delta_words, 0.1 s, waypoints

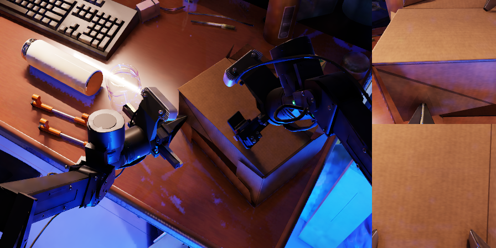R 108 716 453, -37 84 40, 73 -1 68, 80. L -21 772 474, 76 26 60, 62 -1 -78, 0. Camera 874, -1 86 52, 100 2 0

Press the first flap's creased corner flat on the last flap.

R right 9 down 25 near 14 tipnear 4 tipright 4 open 1 L right 13 up 4 away 8 tipright 1
